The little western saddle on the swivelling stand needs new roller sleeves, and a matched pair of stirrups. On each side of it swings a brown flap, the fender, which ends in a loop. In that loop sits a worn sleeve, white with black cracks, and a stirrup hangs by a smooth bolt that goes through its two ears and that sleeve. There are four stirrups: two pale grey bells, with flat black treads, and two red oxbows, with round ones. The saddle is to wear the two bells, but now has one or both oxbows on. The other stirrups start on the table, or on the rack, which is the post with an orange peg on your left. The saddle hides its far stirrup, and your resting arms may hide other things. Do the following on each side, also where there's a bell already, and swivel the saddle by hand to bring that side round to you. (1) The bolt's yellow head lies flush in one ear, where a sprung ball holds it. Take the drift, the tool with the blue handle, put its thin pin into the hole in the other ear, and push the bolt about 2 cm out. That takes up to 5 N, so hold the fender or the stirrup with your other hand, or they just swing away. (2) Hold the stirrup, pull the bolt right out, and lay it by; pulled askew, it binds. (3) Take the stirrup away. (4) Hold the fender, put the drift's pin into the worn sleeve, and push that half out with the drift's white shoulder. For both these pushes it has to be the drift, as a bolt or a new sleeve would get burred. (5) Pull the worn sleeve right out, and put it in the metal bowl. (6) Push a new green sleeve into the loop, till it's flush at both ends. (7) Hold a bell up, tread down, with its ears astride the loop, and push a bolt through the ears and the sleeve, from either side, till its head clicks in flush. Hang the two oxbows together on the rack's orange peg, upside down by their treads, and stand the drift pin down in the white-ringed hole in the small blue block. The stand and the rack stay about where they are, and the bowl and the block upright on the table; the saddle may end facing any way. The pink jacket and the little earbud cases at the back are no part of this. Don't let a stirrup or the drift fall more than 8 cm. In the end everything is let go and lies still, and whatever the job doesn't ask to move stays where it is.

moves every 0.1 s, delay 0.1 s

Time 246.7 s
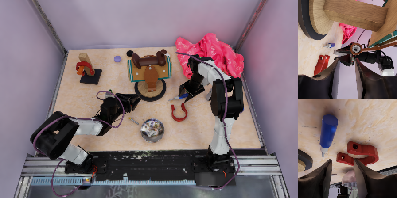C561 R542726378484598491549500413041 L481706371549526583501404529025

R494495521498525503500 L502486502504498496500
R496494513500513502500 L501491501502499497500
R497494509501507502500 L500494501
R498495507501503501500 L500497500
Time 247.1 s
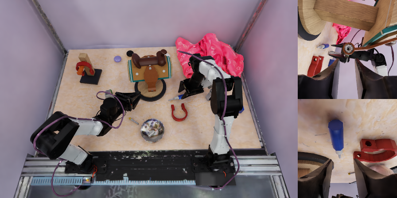C561 R541726382480598492531498405041 L481703372548522585497404527025

R499495506 L501498500
R500495506
R500497503
R501499500
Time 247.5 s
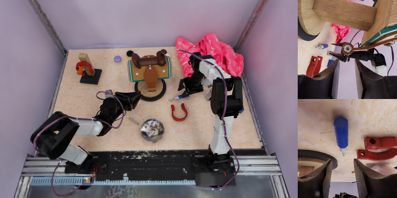C561 R540724384479598495529501404041 L481703372548522585496404527025

R501502497
R501502497
R501501497
R501499498
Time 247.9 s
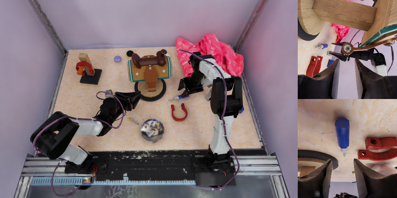C561 R541725384479598493529500404041 L482702372548522585496404526025

hold
hold
hold
hold
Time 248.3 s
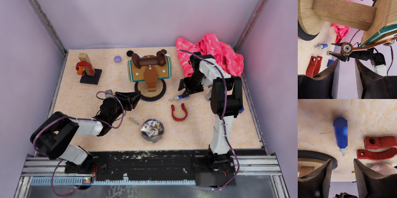C561 R541725384479598493529499404041 L482702372548521585496404526025

R501509501 L505502506
R502518502501498500500 L511503512
R502524502 L516505518
R501530501 L518507521500499500500
R501532498 L517506520
R501532497 L515503519
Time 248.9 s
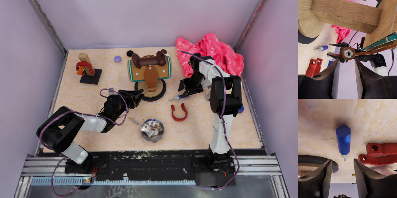C561 R541729385479598493530500404041 L486704376548523584498404528025

R500524498 L513499516502498498500
R501517499 L511497512502498498500
R501511499 L507498508502498498500
R501509497 L504498506
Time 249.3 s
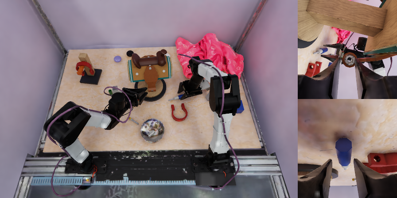C561 R541734385479598494530500405041 L490705379549523584497404527025

R501509496 L501499506
R501509495 L501499506
R500507495 L501499506
R500504497 L501499506
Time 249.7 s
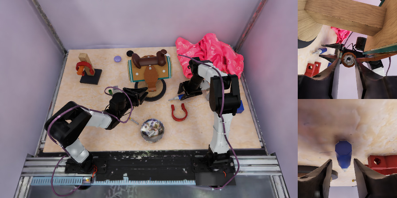C561 R541736384479598493530500405041 L490705379548522585497404527025

L501499505
L500499503
L500499502
hold
